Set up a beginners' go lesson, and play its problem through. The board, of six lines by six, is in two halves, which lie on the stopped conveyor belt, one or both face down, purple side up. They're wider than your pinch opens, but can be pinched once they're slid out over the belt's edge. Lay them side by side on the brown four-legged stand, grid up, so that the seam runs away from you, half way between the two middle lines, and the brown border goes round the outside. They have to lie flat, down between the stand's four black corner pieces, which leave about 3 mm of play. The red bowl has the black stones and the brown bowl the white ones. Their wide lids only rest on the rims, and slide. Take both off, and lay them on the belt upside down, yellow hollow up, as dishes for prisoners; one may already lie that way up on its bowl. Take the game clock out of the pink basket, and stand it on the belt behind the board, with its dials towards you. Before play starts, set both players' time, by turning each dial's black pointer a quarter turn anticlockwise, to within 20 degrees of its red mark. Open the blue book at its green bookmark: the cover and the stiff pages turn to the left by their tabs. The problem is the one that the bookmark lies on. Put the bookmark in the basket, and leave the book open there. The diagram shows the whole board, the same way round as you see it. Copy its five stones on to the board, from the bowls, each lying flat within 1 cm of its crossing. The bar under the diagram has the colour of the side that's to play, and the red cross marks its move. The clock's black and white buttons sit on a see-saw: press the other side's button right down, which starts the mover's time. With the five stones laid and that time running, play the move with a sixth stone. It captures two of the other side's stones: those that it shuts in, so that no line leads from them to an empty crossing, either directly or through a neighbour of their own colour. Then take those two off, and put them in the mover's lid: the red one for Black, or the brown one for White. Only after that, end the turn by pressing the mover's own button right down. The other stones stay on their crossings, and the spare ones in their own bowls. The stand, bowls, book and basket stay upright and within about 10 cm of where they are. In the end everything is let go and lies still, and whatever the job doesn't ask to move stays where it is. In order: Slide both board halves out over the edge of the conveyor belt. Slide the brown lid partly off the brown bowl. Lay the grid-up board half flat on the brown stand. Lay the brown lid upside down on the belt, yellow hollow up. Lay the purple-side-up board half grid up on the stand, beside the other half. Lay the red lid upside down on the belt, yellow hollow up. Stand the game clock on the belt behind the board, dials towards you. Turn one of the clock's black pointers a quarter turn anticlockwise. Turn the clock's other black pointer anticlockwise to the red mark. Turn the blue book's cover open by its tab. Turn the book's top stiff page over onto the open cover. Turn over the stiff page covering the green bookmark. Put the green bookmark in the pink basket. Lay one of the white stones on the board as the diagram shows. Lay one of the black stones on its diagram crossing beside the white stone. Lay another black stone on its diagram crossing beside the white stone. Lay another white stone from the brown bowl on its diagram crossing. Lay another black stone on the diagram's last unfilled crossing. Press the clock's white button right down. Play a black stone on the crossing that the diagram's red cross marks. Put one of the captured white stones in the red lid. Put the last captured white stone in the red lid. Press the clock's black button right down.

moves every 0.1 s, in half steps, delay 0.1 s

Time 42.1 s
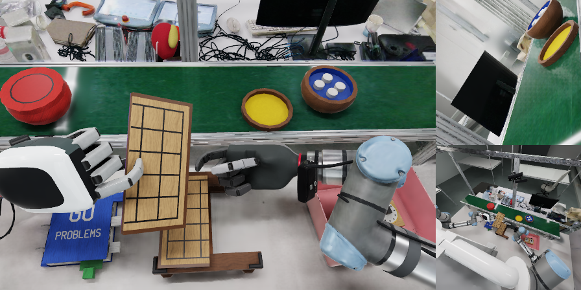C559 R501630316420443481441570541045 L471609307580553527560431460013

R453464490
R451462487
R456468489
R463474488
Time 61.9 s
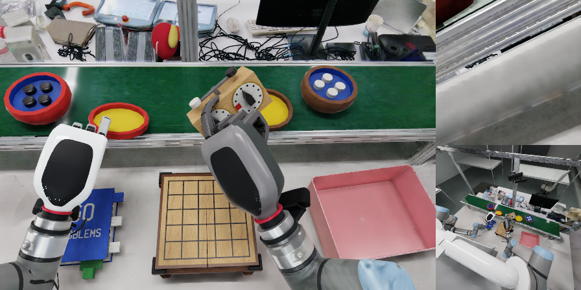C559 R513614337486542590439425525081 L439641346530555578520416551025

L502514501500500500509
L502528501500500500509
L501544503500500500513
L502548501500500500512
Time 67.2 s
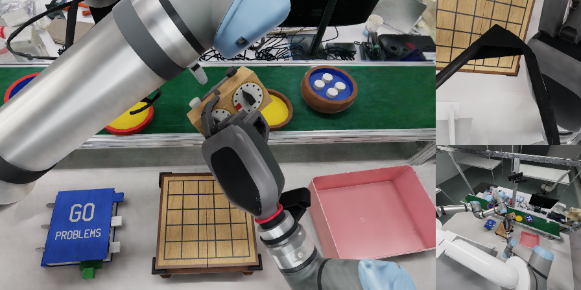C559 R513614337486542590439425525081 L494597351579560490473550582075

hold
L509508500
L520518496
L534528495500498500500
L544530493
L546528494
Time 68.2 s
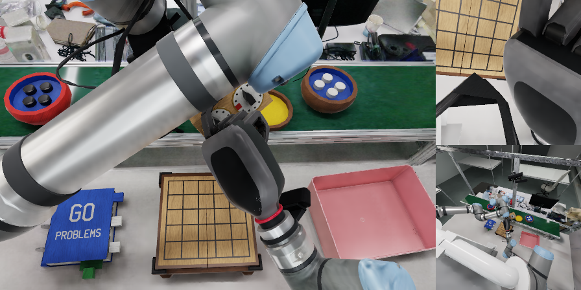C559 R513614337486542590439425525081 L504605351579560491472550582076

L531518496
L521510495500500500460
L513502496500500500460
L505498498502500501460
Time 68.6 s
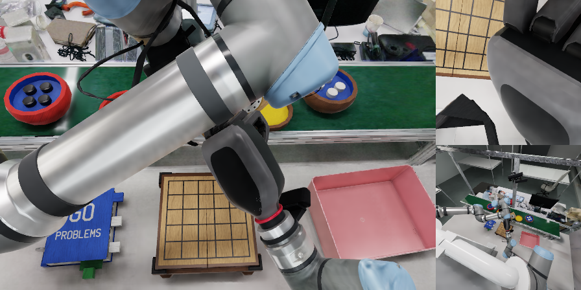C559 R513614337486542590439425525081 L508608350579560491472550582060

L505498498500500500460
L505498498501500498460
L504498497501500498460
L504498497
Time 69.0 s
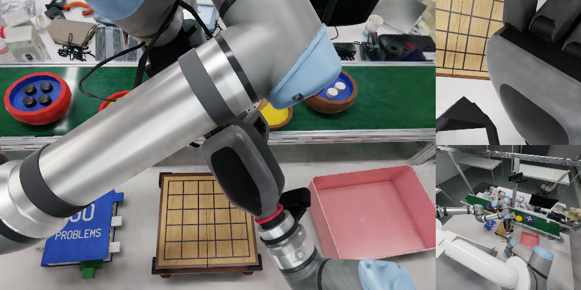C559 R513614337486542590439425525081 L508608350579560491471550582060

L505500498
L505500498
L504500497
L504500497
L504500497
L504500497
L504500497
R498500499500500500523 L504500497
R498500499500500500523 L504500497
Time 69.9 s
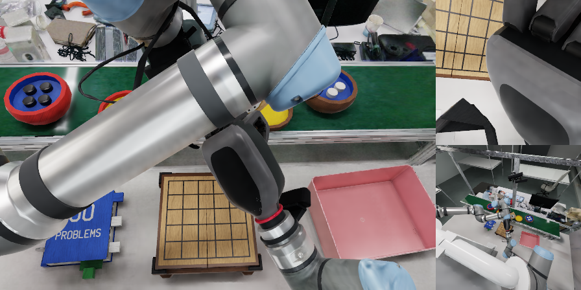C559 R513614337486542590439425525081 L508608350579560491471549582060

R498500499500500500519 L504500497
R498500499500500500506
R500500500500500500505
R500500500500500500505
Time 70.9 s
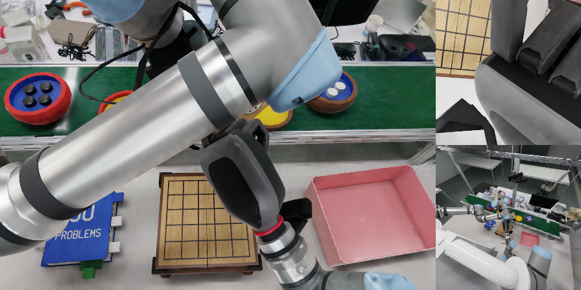C559 R512611329485542590439425525088 L509608350580560491472549582060

R499484439
R499492470
R502498487
hold
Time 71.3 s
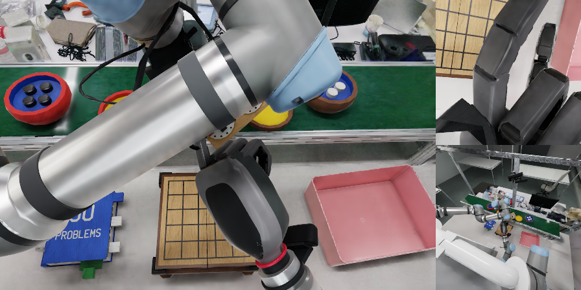C559 R511609319485542590439425525088 L509608350580560491472549582060

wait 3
R514492512499494497500
R525484521498488495500
R557466547494472486500
R580456564487460480500
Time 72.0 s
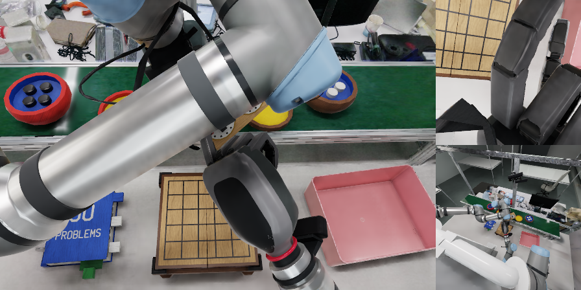C559 R515607322482543588436427522088 L509608350579560491472549582060

R606454582473460478500
R611464587460466478500
R614478589444484483500
R613490588435494487500
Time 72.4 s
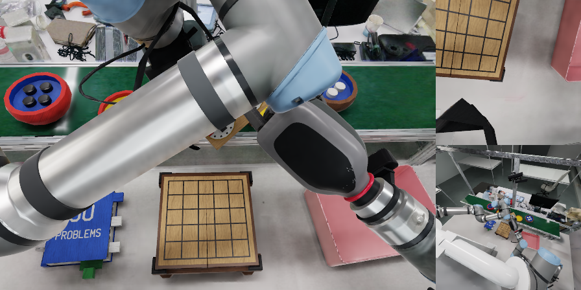C559 R533600336470562573422440518088 L509608350579560491472549582060

R605506581422514495500
R605516581413524499500
R588526571411540504500
R580528563414548506500
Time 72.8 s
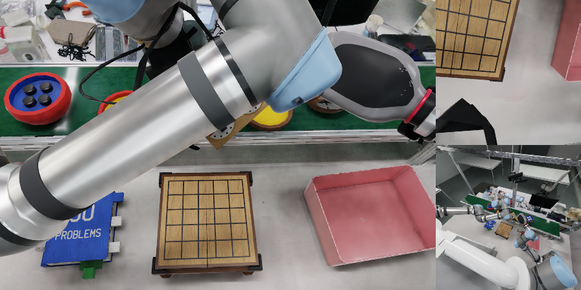C559 R552602351477590536423460551088 L509608350579560491472549582060

R561530548424552504500
R558526545428550504500
R538520530449536504500
R527512522465526503500
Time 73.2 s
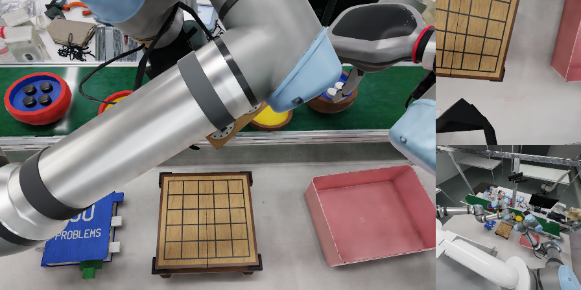C559 R564608361479598496446492583088 L509608350579560491472549582060

R509504509486510502500
R504500504495506502500
hold
hold
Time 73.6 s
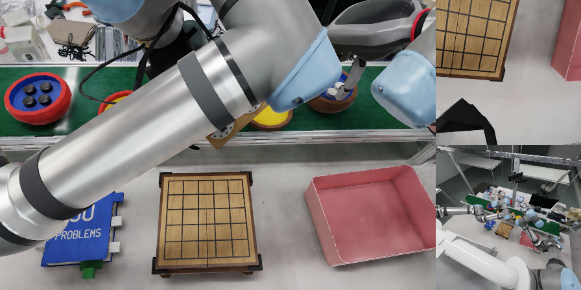C559 R566609362477596488452500588088 L509608350579560491472549582060

hold
hold
L496506512504504506490
L495512524507508513490
L487530558519520530490
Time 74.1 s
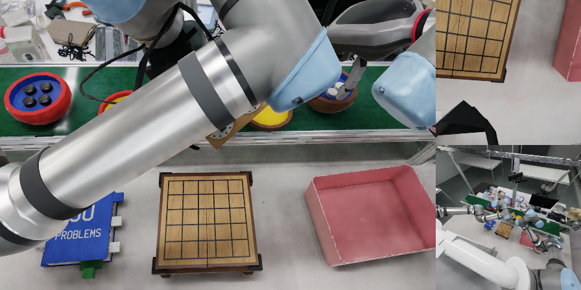C559 R566609362477596488453500588088 L508609351578562491472548583060

L484538581528528538490
L474554610537536552490
L471558620539538555490
L473558616539538555490
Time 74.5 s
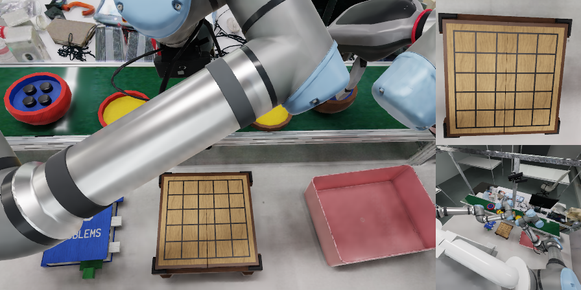C559 R567609362477596488453500588088 L504617367558581491478525594060

L477550605535534551490
L486536573524524537490
L490522551517516524490
L498506521509508509490
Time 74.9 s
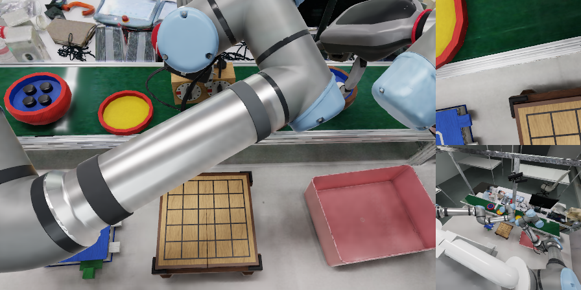C559 R566609362477596488453500588088 L500626384531595500493502600060

L500500509504502504490
hold
hold
hold
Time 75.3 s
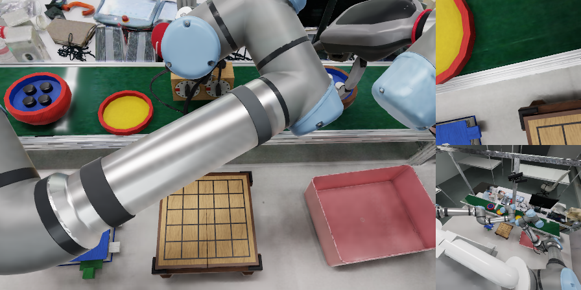C559 R566609362477596488453500588088 L499627386528596502495499600060

hold
hold
hold
hold
hold
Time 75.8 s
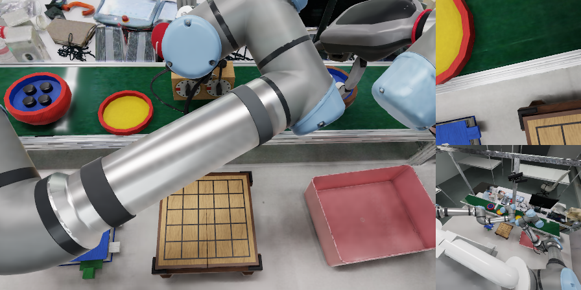C559 R566609362477596488453500588088 L500627386528596502495499600060

hold
L500514500
L500526500
L500536500
L496538500
L496534500
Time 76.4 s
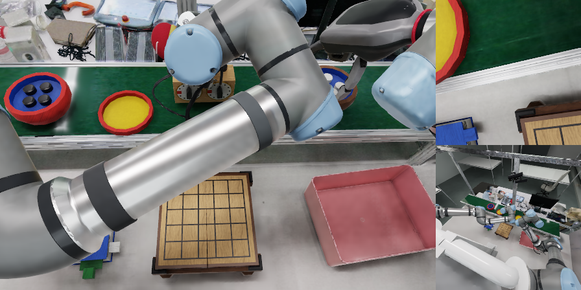C559 R566609362477596488453500588088 L500630386528596502495499600060

L496528500
L496518500498500499535
L496510500500500500535
L497506501500500500527
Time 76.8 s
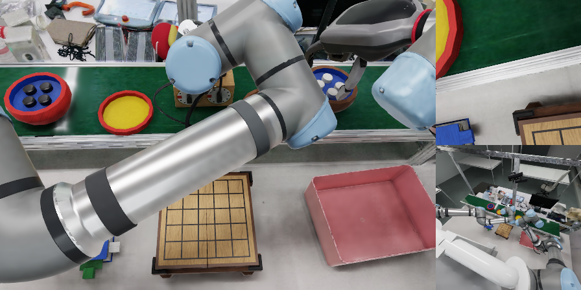C559 R566609362477596488453500588088 L500634385528596502495499600067

L494504504500500500507
L497506501498500499505
L497504501
L495502502
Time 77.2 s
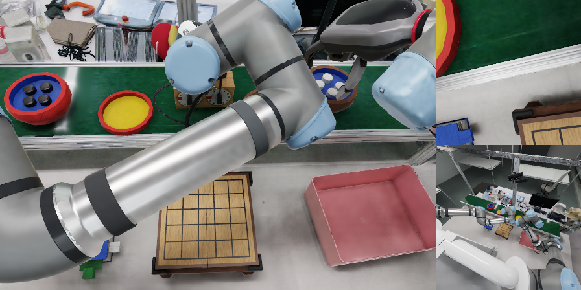C559 R566609362477596488453500588089 L500635385529596502496500600078

L496500503
hold
hold
hold
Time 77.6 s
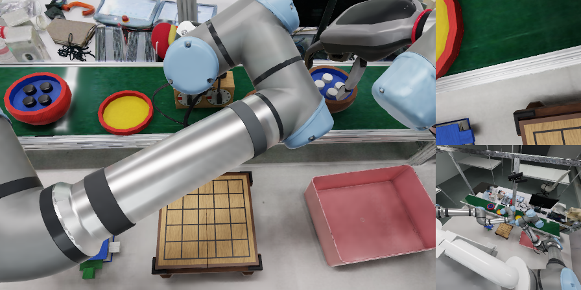C559 R566609362477596488453500588089 L500635386528596502495499600078

hold
L503482499
L502468501
L501436498502502501500
L501418498
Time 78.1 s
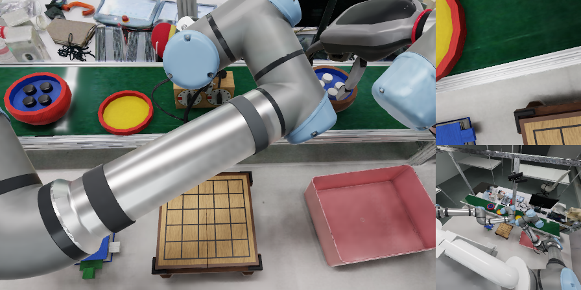C559 R566609362477596488453500588089 L500631386529596502495499600078

L502426492507516508496
L504450488513526515500
L504480479522550527500
L504502470529562532500
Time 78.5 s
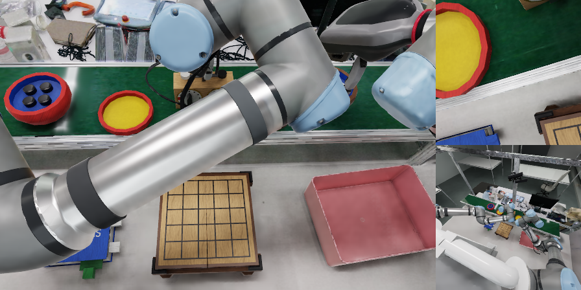C559 R566609362477596488453500588089 L501619385523597505507493600078

L506510465535576538500
L507510463538576541500
L505508462538578541500
L505508462538578541500
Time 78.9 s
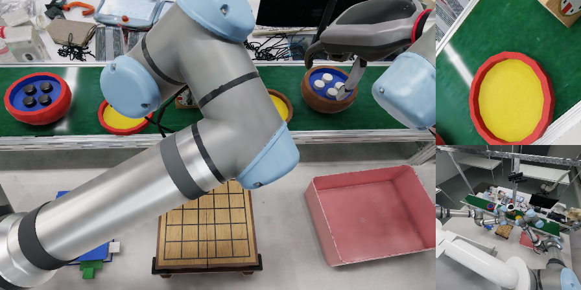C559 R566609362477596488453500588089 L502618379505598520554480582078

L504508464538578541494
L504504469538578541494
L504506470535572538500
L503508472531568536500
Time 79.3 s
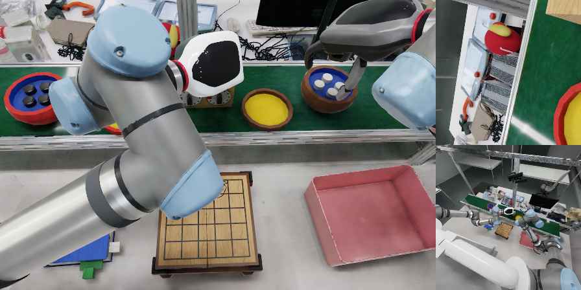C559 R566609362477596488453500588089 L503619373496590543590484541075

L500528482525550526500
L499544493517536520500
L498554504509516509500
L496552507504506504500
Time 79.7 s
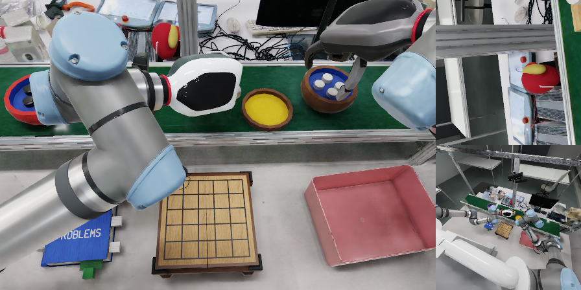C559 R566609362477596488453500588089 L504624370498582557599495510075

L496532507
L498520499
L499506497
L499506497
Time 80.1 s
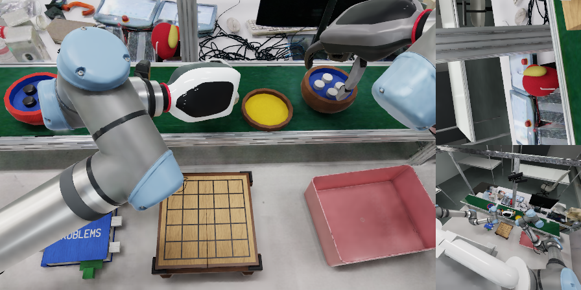C559 R566609362477596488453500588089 L504628371498582558600496509074

L501506498
L501506498
L501504498
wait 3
L500516504
L500528509
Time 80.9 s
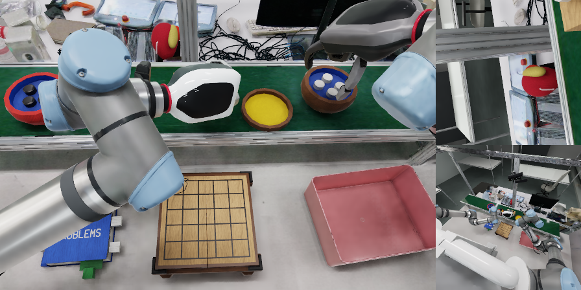C559 R566609362477596488453500588089 L504629371498582558600496509074

L499538515500498500500
L499536520
L492526516
L487514513
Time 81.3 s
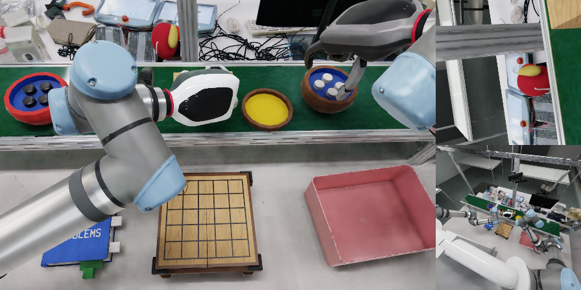C559 R566609362477596488453500588089 L503635373497582558599496510074

L479504505
L478496504
L475496501
L475496501
